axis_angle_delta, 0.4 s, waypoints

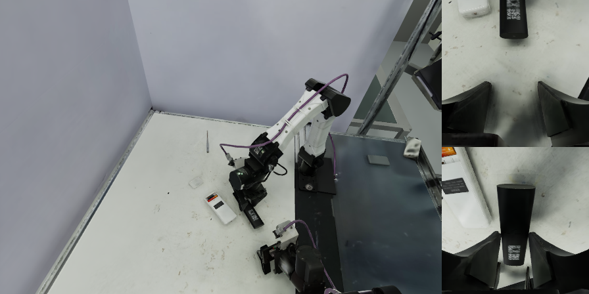R 224 -87 44, 23 -5 -97, -78 -61 -15, 40. L 134 41 19, 53 -74 -41, -81 -58 -1, 72. Camera 234 381 826, 12 -67 -73, -98 -19 1

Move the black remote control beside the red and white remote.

right position: -0.1 -0.8 -2.3; rotation: -0.94 0.29 -0.18 2.8; gripper: 2.2
left position: 0.5 -1.5 2.5; rotation: -0.96 -0.26 0.07 6.2; gripper: 7.2
